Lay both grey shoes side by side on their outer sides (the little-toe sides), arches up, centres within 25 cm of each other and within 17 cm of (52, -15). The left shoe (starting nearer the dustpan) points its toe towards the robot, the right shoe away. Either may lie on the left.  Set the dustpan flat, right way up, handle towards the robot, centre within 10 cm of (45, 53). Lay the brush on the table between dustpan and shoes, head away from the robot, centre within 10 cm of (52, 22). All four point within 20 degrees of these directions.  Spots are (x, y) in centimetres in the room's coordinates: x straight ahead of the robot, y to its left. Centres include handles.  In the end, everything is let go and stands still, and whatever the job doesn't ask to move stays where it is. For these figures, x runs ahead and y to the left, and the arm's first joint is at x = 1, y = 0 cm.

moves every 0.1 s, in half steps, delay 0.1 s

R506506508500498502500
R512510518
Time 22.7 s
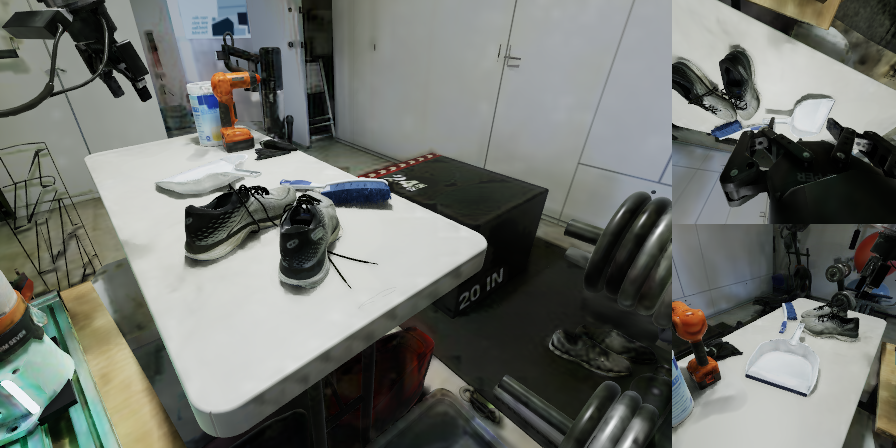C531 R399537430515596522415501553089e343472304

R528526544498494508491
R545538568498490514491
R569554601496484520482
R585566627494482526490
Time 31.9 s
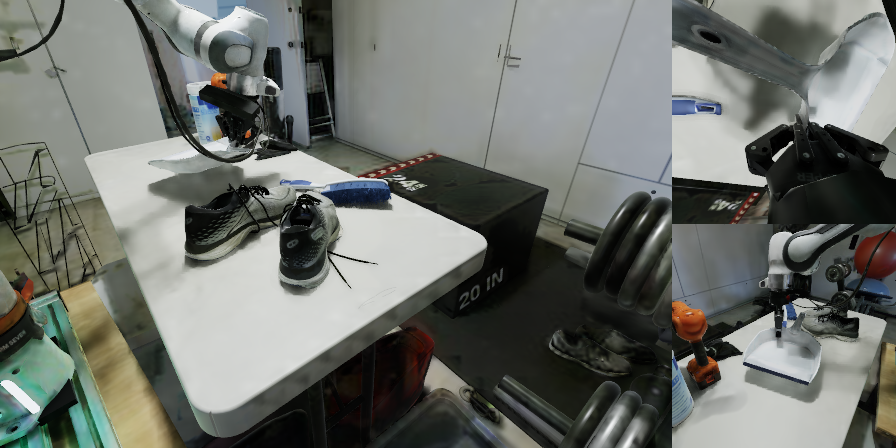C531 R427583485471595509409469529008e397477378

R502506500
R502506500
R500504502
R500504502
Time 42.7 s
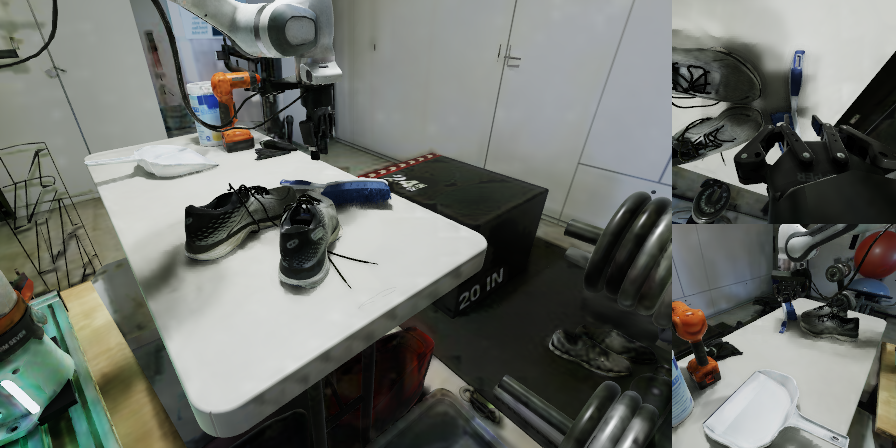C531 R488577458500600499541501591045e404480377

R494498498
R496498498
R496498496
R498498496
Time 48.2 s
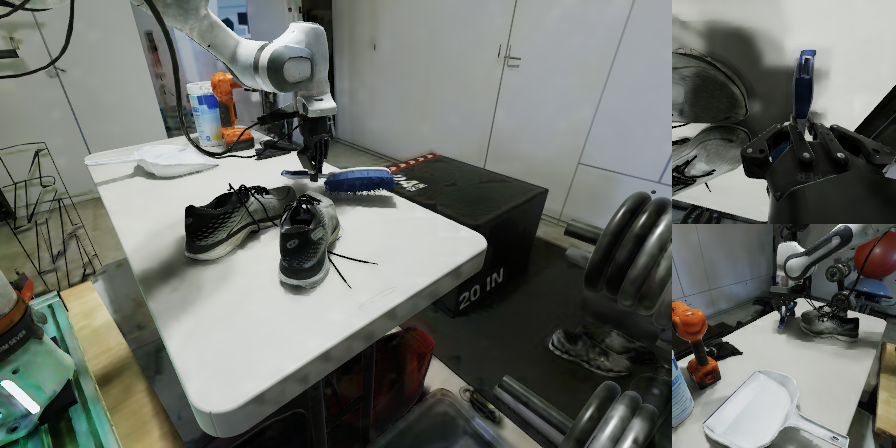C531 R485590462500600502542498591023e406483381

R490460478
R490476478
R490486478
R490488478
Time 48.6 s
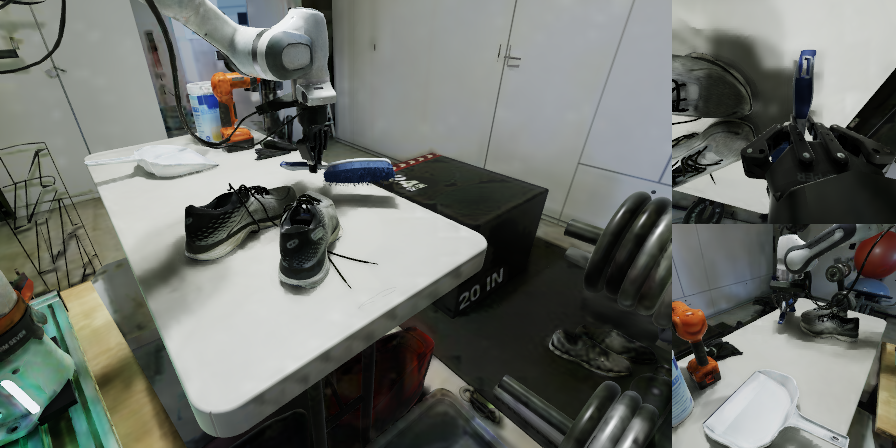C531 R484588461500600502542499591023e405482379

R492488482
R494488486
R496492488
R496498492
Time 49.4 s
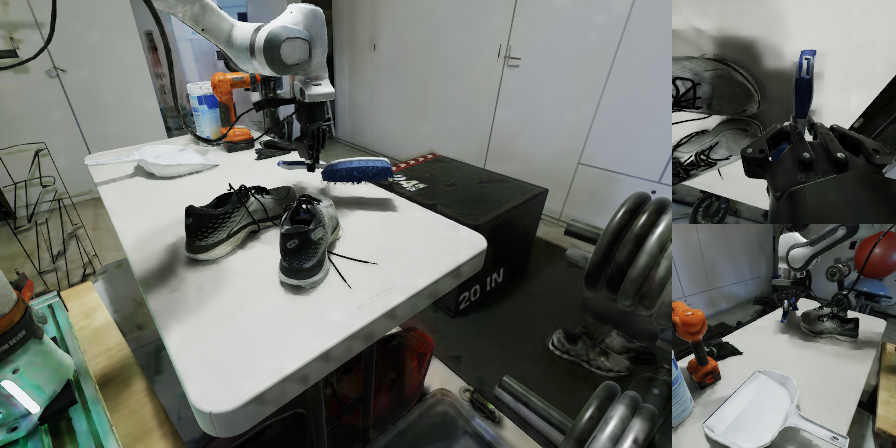C531 R483586458499600499542501591023e404480378

R502500504
R502500504
R502500504
R504500504
R504500502
R504500502
R504500502
R504500502
R504500502
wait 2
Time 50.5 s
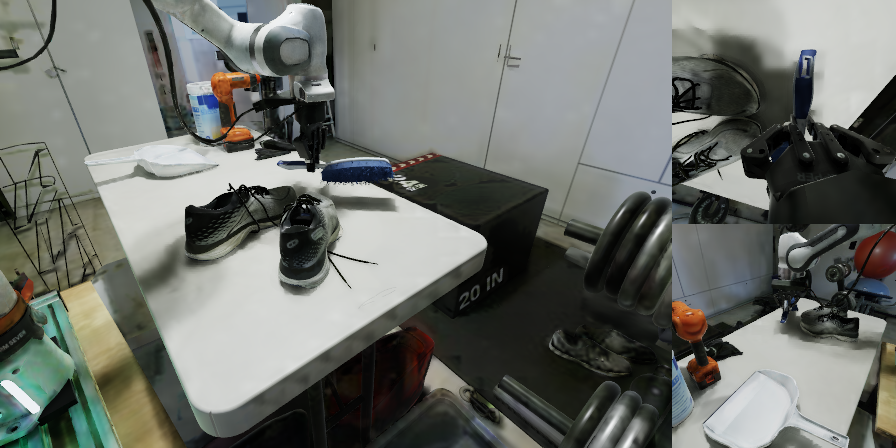C531 R483586459499600500542500591023e403480378

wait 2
R488494500500494500490
R478486500500490500490
R444466498500472500490
R412448497500458500490
R368436493500440502490
R334430487500428502490
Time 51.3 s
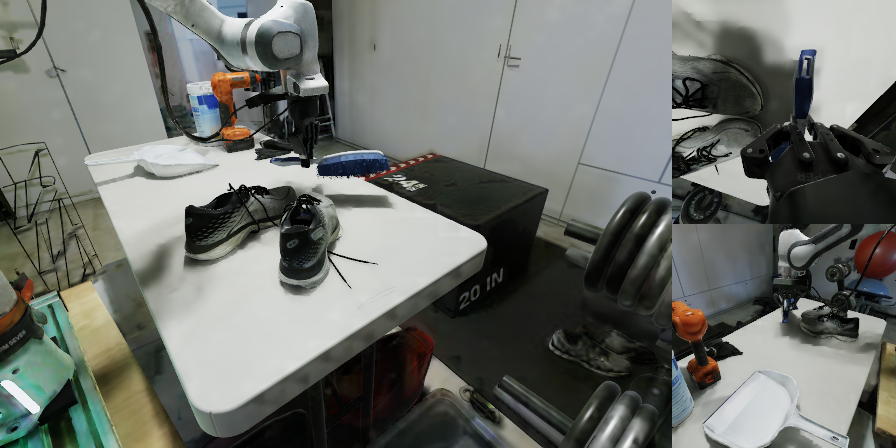C531 R476581461501600499528500596023e399476375

R314448479500422502490
R306468474500420502490
R312504469500418502490
R320532471500418502490
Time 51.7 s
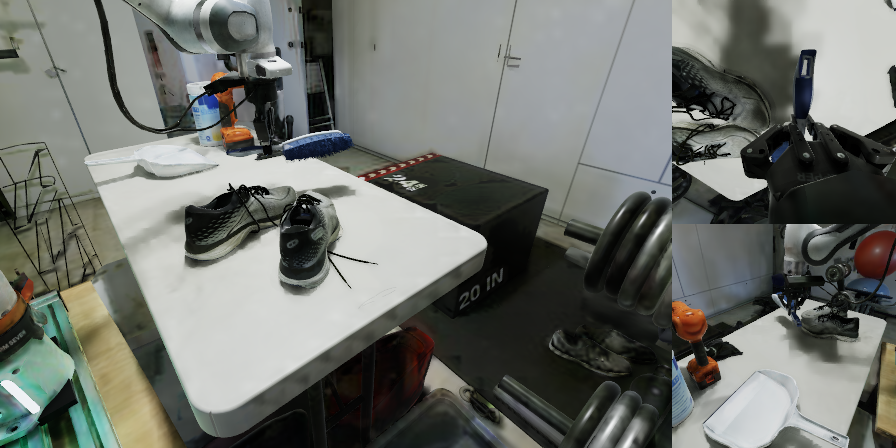C531 R448575461500600499491501600023e389468366

R334562473500420502490
R344582475502422500490
R374590479502432500490
R400592481502444500490
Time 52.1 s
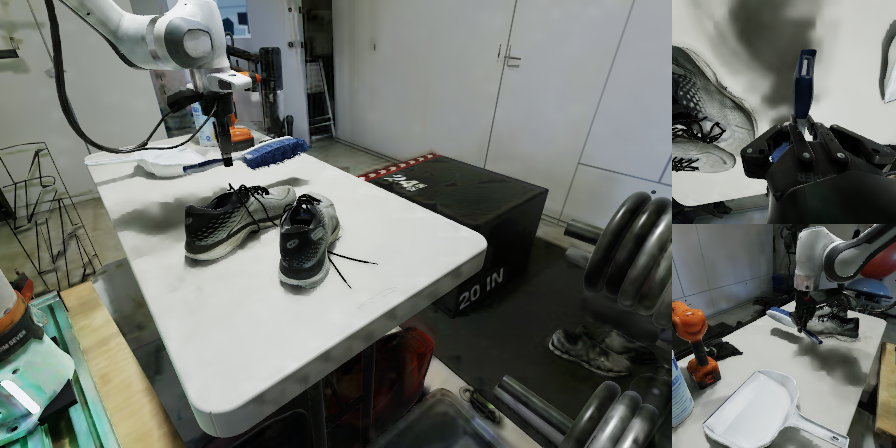C531 R423585459500600499455500589023e383465362

R440578484502462500490
R470568490502474500490
R492554498500484500490
R500544504500490500490
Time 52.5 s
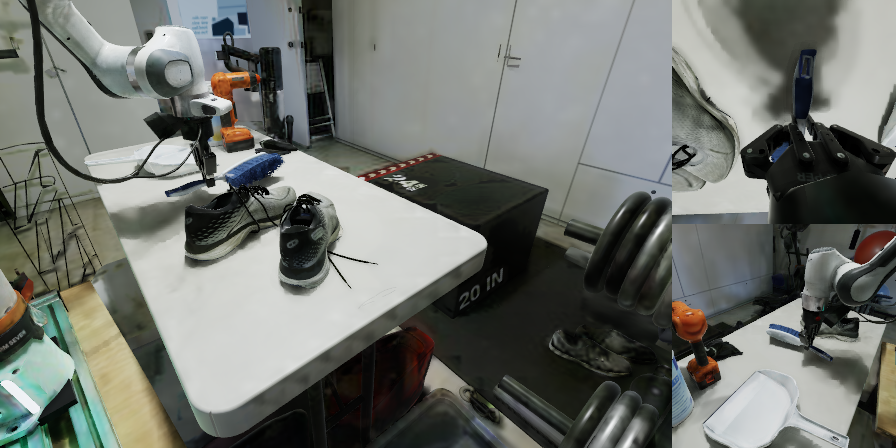C531 R415596457500600500442500582023e381466363

R502532506500492500490
R502524508500494502490
R502514506
R502510508
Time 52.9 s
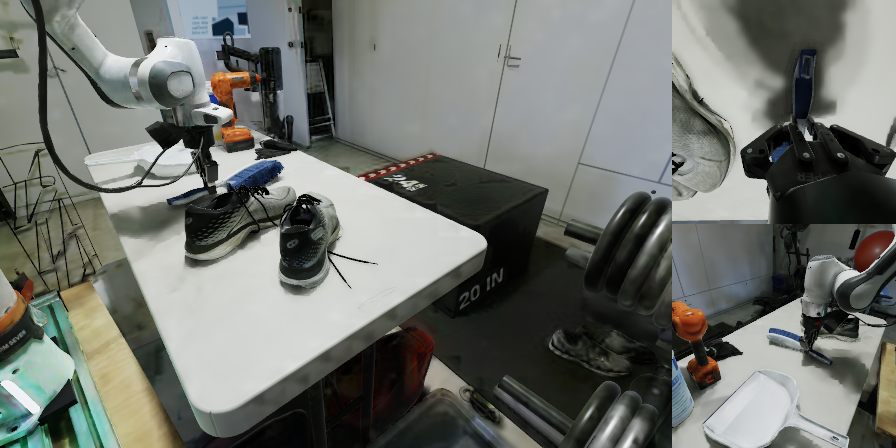C531 R415599456500600499442501581023e382466365

R502506508502494502524
R502506508502494500524
R502506508502496502524
R500506504500496502516
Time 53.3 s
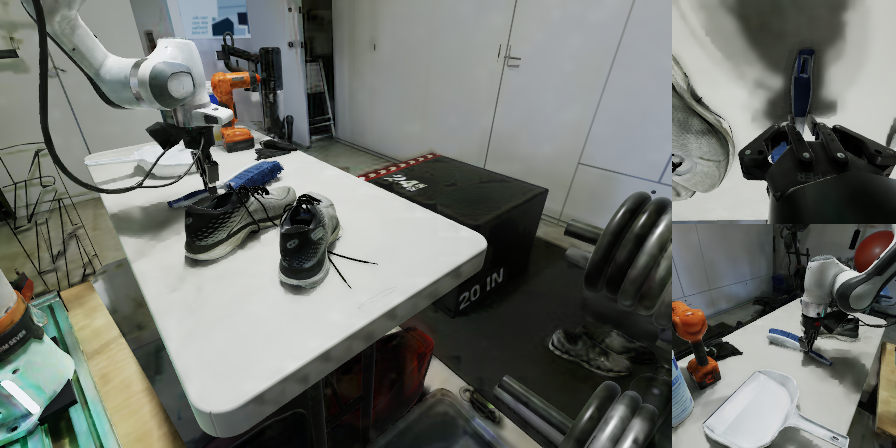C531 R416599457501600500441500581038e382467365

R500508502500496502508
R500506504
R500506504
R500502504
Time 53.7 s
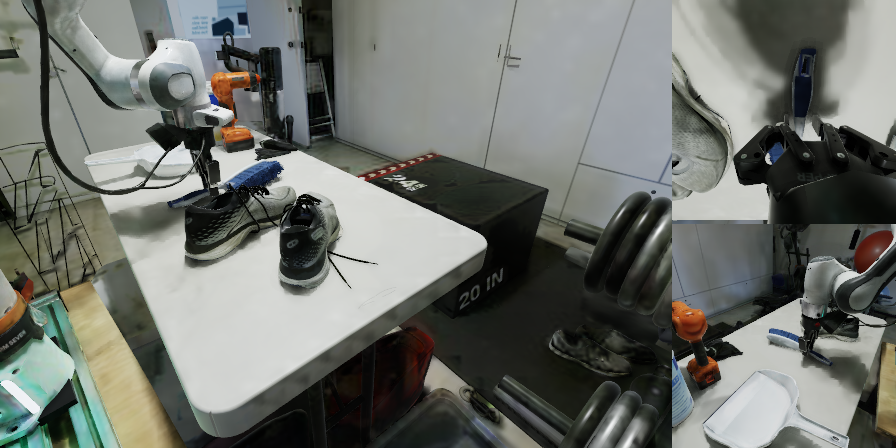C531 R416600457500600500440500580046e383467365

hold
R500498504
R498498504
hold
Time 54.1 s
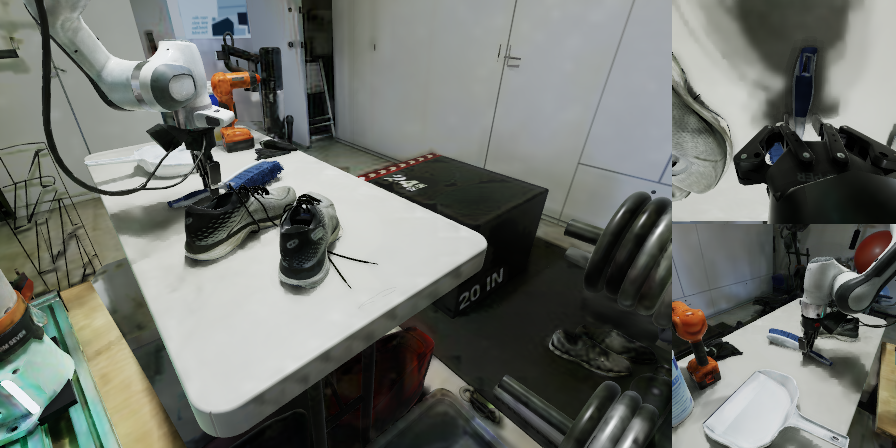C531 R416600457500600500440500580046e383467366

hold
hold
hold
hold
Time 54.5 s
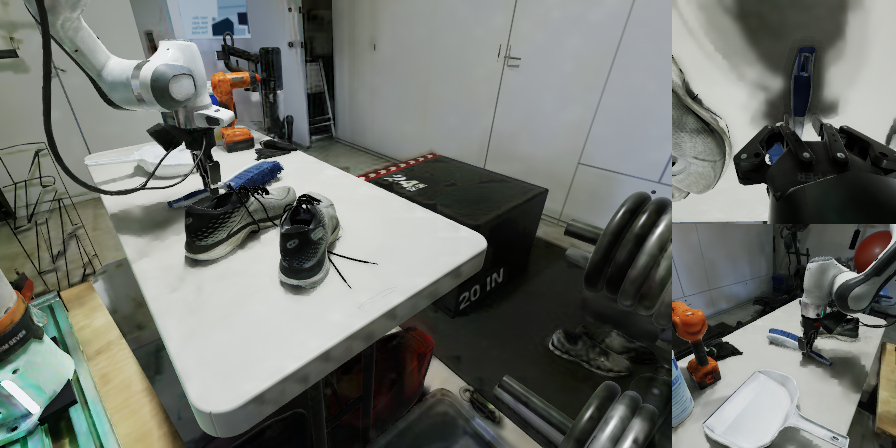C531 R416600458500600500440499580046e383467366

R500492498
R500482498
R506458494498498500500
R508434486498496500500
R524406462498488502500
R536386440500480502500
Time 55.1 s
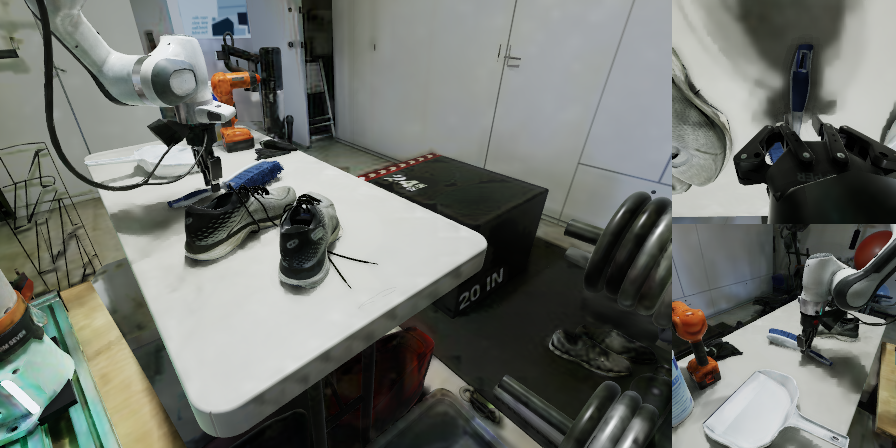C531 R418593458499600501437499578046e382465361

R557378410500470502500
R571378387502462502500
R579386369502456504500
R581394359502454506500
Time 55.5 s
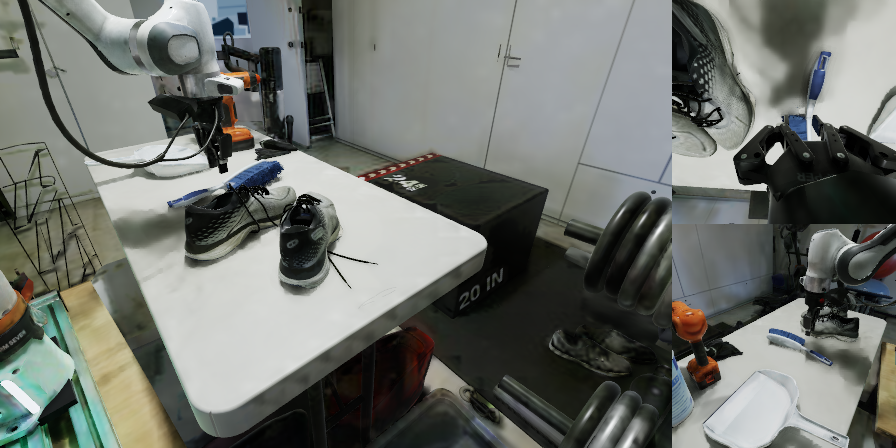C531 R431576446498600502423497564046e379462350

R581410353502450506500
R583422353502448506500
R583446351502448506500
R585466351502448508500
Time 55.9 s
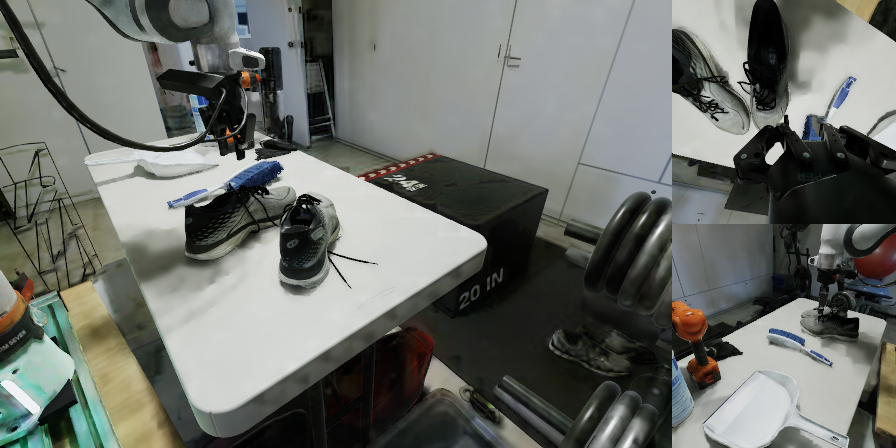C531 R445566429496600503411495545046e376461340

R589484349500448508505
R593496349500448508505
R595500351498448506500
R597498353498448506500
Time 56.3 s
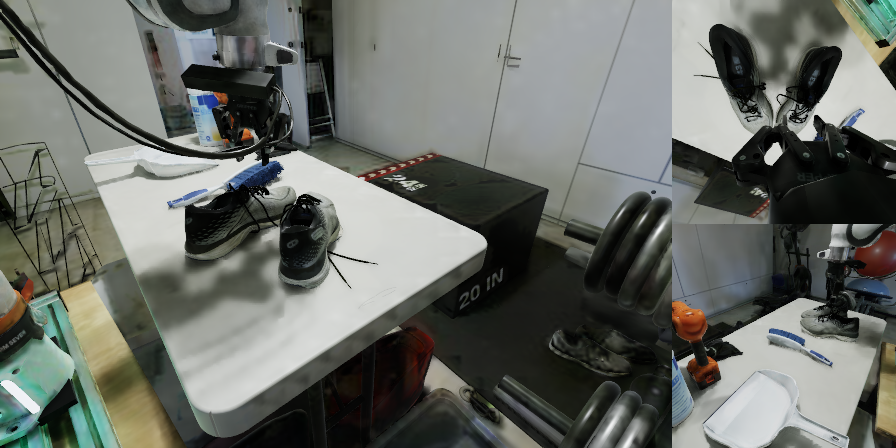C531 R460564408491600504402490520051e377460335

R591496369496454504500
R585496385494458504500
R563498415492468504500
R546500440492478504500
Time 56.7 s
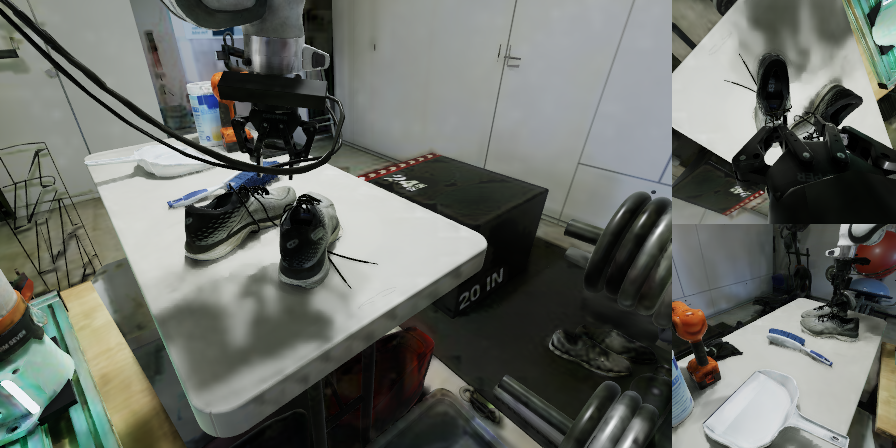C531 R473564391489599504401489499051e379461334

R526502464492486502500
R512500478492492502500
R504500484492496502500
R502498484492498502500
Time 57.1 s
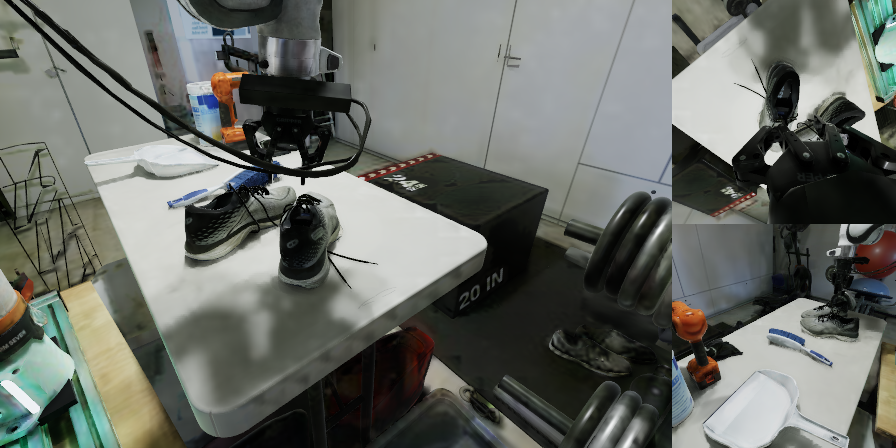C531 R476564388488599502401488493051e382461335

R500496484492498502500
R500496484494498500500
R500496486
R500498492
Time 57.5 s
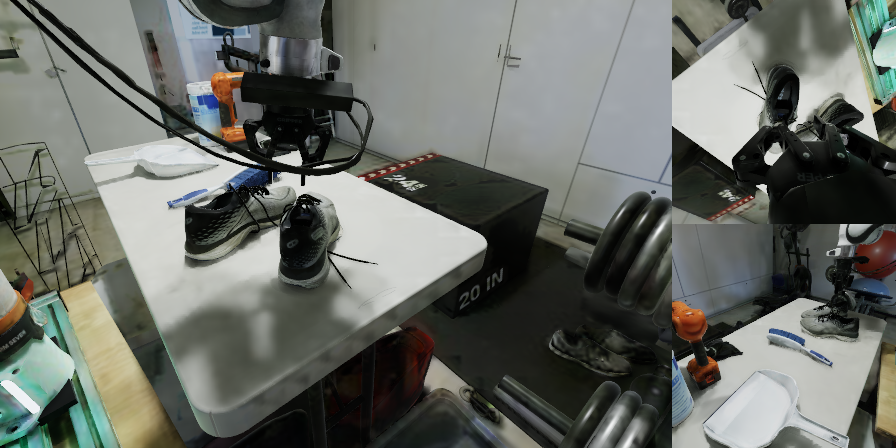C531 R476564387488599500401488493051e382461336

R498498496
hold
hold
hold
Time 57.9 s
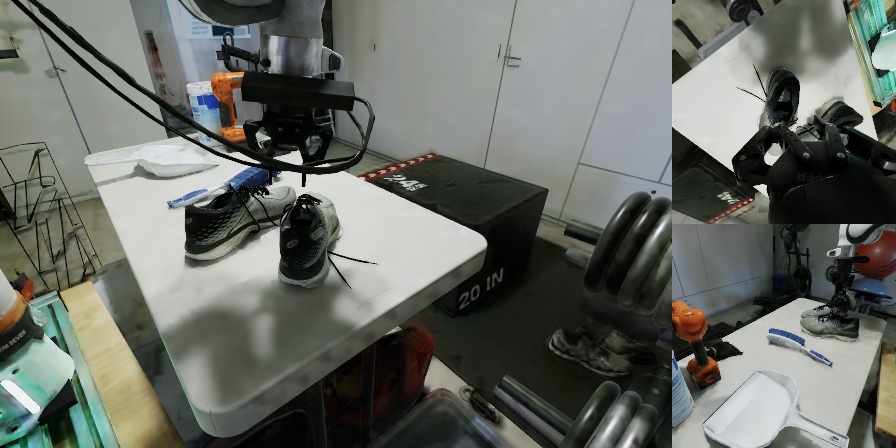C531 R476564386488599499401488492051e382461336

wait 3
R498510496
R496520494
R492550486500500500500
R488578482500498500500
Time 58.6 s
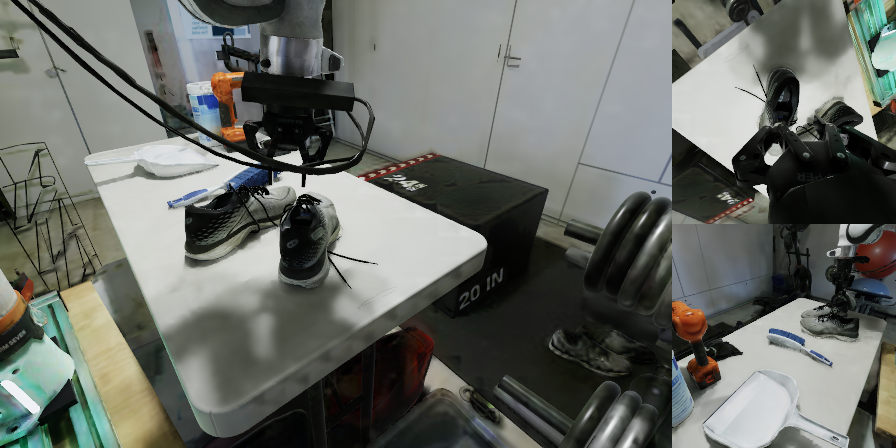C531 R476565386487599499401487493051e382461336

R490602482
R492616482502494498500
R494612488502494498500
R496604494502496498500
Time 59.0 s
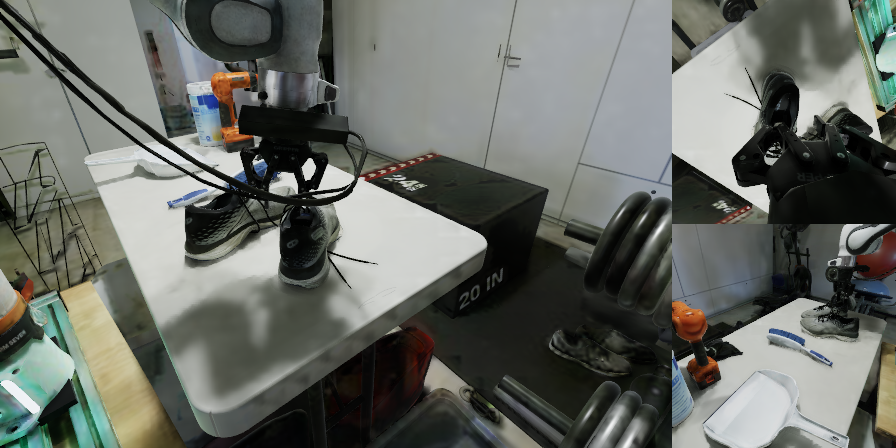C531 R473578382486599497401486492051e384461338

R498584502
R500568506506498498500
R500548508506498498500
R502534508508498498500
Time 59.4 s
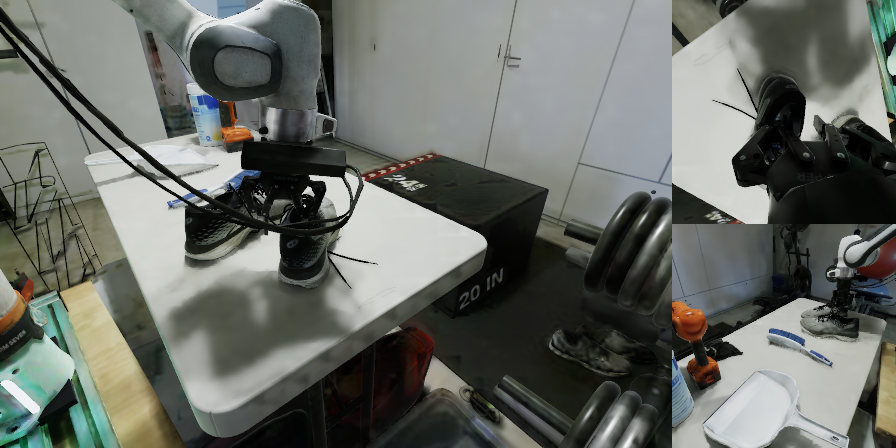C531 R473587381486599496401486491051e387462341

R502526508508500498500
R502520510508500498500
R502520508508500498500
R502520508506500498500
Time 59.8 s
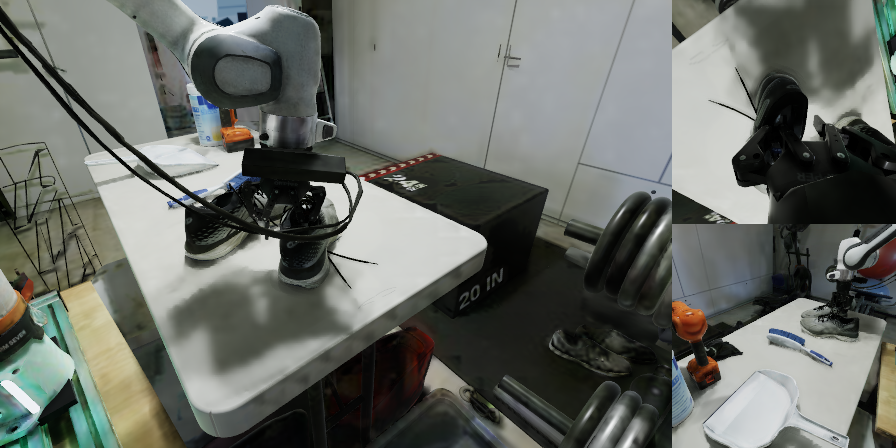C531 R472589382486599496401486491051e388462342

R502520508506498498500
R502520508506498498500
R502518508506500498460
R502516506506500498460
R502510502504500498460
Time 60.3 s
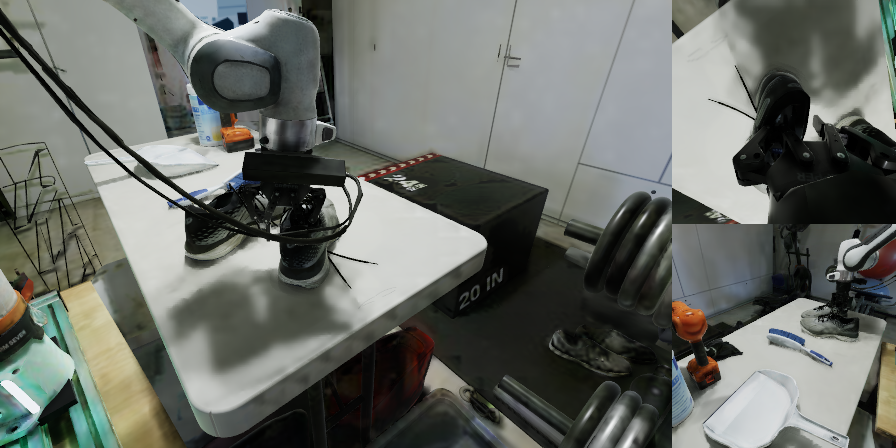C531 R473590383487599498401487491040e388462342

R502504500502500498461
R500500498500500500470
R500498498500500500479
R500498498500500500480
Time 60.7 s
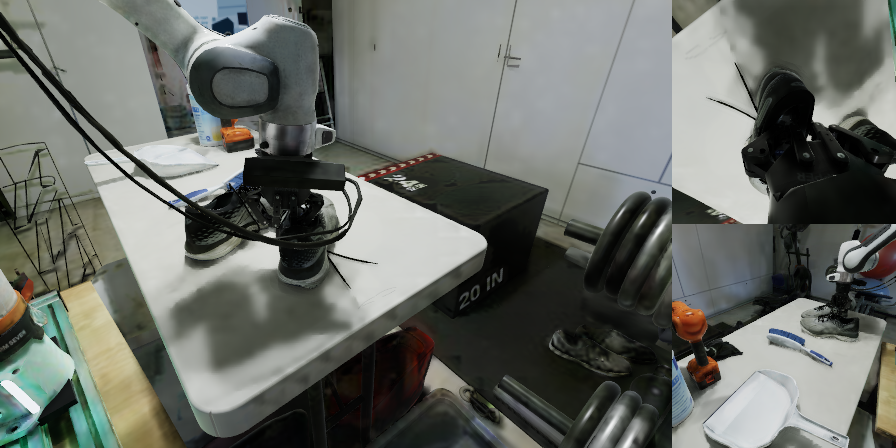C531 R473591383488599499401488491020e388462342

R500498498500500500480
R500498498500500500480
hold
hold
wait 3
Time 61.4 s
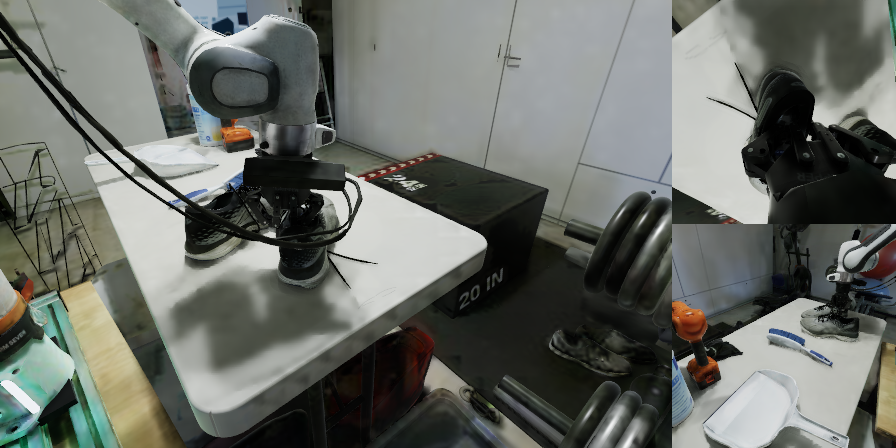C531 R473591383488599499401488490020e388462342

hold
R500492498
R500484498
R500464498
R498444498
R498424502
R498410502
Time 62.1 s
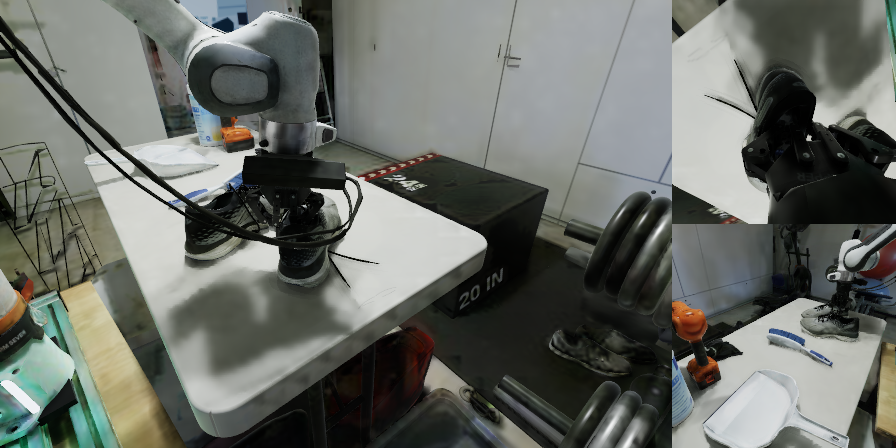C531 R473588382488599499401488491019e387462341

R500418504
R498430502
R498452502
R498468500
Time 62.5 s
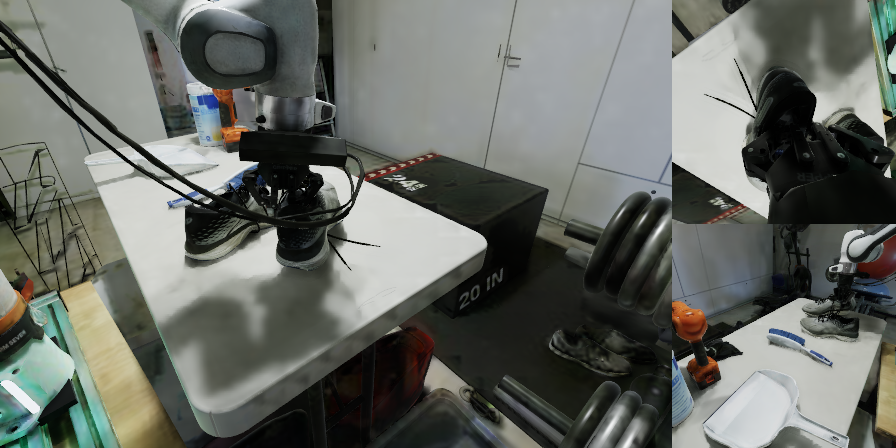C531 R473580382488599501401488489019e384461337

R498478500494502500490
R500482502494504500490
R500482502494504500490
R502482502
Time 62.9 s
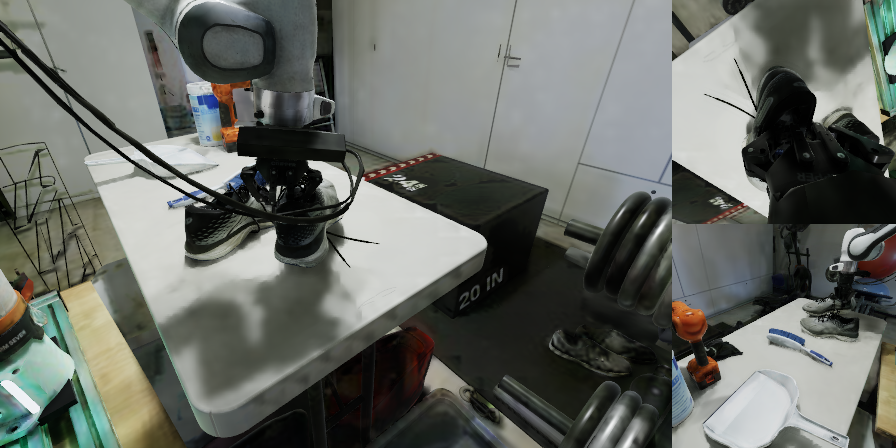C531 R473579382488599500401488490019e383461336

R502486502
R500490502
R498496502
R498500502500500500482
